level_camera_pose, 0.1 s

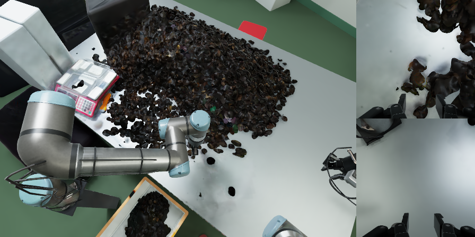R 622 779 142, 0 100 0, -69 0 73, 42. L 81 918 299, 0 100 -1, 4 1 100, 49. Camera 1018, 0 89 45, 100 0 0
R655695286500600500431500573042 L520730325500600499504501600049

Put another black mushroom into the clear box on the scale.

L540737313500600499519501598049
